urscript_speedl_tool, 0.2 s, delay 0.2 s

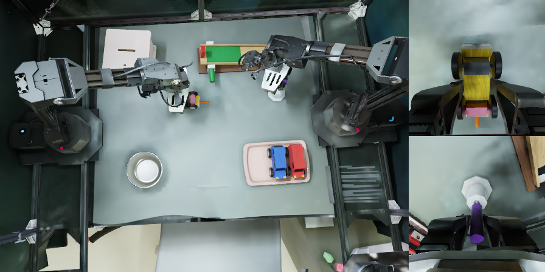R 261 941 342, 32 94 -15, 44 0 90, 17. L -73 987 304, 1 100 -1, 6 1 100, 36. Camera 1029, 0 98 18, 100 0 0

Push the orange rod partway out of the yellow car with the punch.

speedl(in_tool([0.002, 0.000, 0.002, 0.00, 0.00, 0.00]), a=5) # right
rq_move(255) # right
speedl(in_tool([0.000, 0.000, 0.000, 0.00, 0.00, 0.00]), a=5) # left
rq_move(255) # left
